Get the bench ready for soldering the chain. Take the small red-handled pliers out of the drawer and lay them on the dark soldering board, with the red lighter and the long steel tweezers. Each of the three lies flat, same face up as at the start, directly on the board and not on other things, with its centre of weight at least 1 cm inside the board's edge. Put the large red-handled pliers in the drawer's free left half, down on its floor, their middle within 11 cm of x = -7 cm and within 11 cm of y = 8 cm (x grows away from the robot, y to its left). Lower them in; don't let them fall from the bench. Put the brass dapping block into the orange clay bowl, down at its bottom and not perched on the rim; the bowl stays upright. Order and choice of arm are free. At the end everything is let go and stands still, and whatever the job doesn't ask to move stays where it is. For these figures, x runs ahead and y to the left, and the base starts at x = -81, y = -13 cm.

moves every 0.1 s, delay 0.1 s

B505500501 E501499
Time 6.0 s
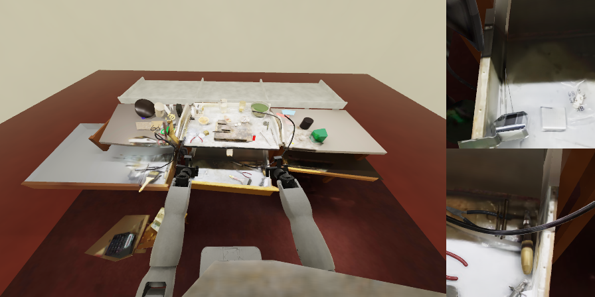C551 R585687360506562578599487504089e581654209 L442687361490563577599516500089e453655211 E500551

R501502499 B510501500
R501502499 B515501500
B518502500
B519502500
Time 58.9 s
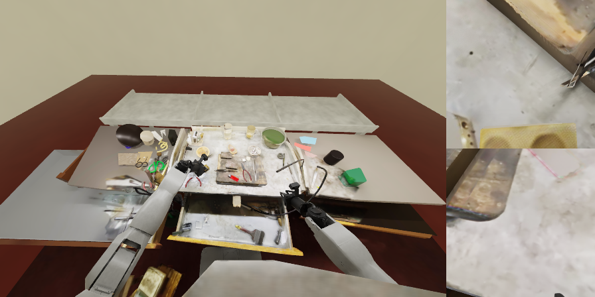C551 R590687316481564574597500524034e630631173 L471696361549577541564500423035e420643233 E500551

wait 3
L497500512500498500490
L494500525500496500490
L492498537500494501490
L494496541501494500490
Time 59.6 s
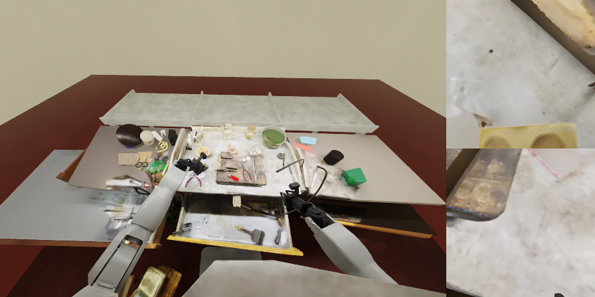C551 R590687316481564574597500524034e630631173 L469697366547577542567499426035e421643237 E500551

L495497539501495500490
L494498538501495500490
L492500537500494501490
L493499538500494501490
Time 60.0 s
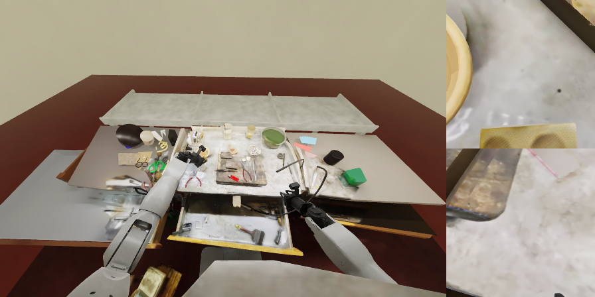C551 R590687316481564574597500524034e630631173 L466697380544577546572500431035e427641248 E500551

L494498539500494500490
L494497540501494500490
L493497539501494500490
L494504535501495500490
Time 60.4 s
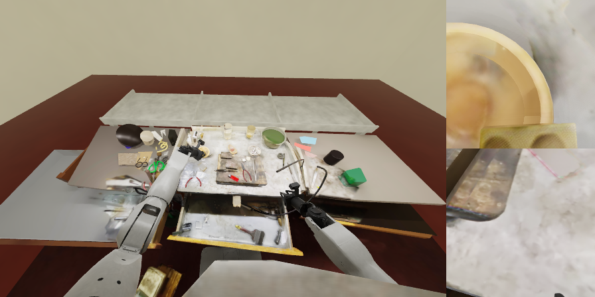C551 R590687316481564574597500524034e630631173 L462697394540577549578500437035e434637260 E500551

L496510530500496501490
L497512523500497501490
L501514512
L503514505
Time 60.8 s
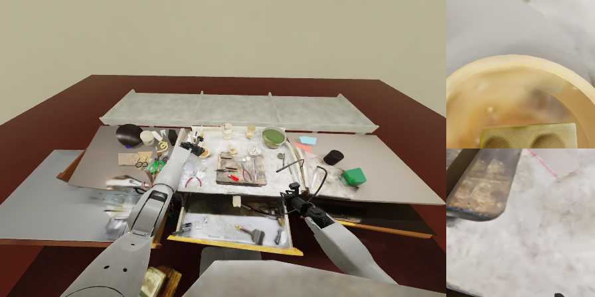C551 R590687316481564574597500524034e630631173 L459700405537577552581500442035e440632271 E500551

L503515500
L502514498
L503511499
L502505501
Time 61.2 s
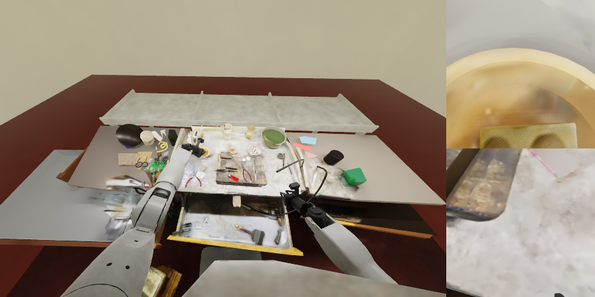C551 R590687316481564574597500524034e630631173 L459706405538577552581500442035e442631273 E500551

L502505502
L502505502
L502508501
L503507499
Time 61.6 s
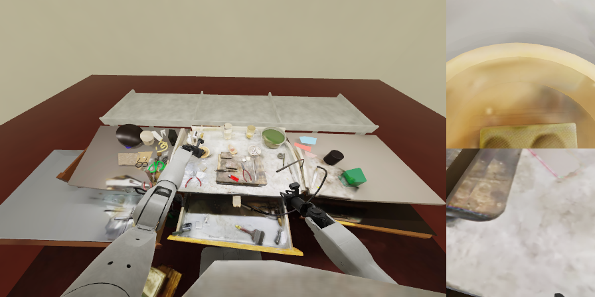C551 R590687316481564574597500524034e630631173 L459708405538577552581500442035e443630274 E500551

L503505499500500501526
L502503499499501501526
L502504498499501501524
L500505497499500501506
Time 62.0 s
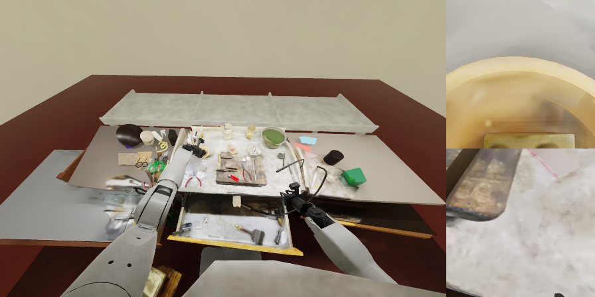C551 R590687316481564574597500524034e630631173 L460707407538576553581501442056e444629275 E500551

L500509494
L501508494
L500506495
L500504497
